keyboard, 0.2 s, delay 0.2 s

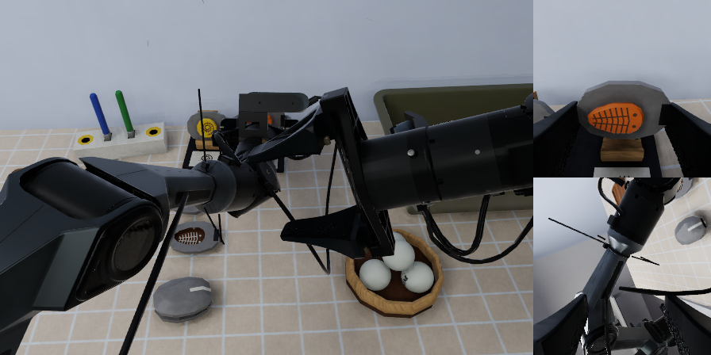R 7 285 260, -89 42 16, 34 87 -36, 73. L -15 464 585, 6 30 95, 100 0 -7, 72. Camera 525, -2 71 70, 100 2 0

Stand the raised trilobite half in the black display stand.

L> f2 x16
